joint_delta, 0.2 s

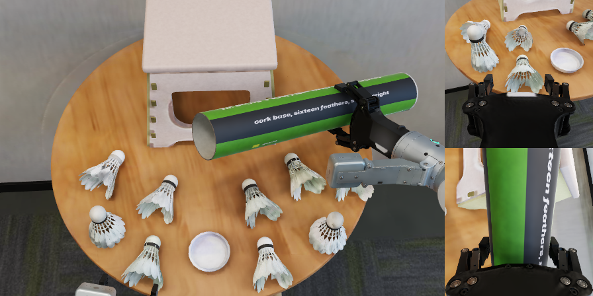R joints 55 44 -72 -70 -6 -9 8, 637 -176 146, 75 53 -40, 50 -6 86, 67. L joints 25 31 26 -118 -22 16 26, 365 151 69, 87 -15 -48, -18 -98 -2, 71. Camera 157 4 859, 50 1 -87, 1 -100 -1

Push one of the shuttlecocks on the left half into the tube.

R493494501530496470479459 L505497505506499496500500
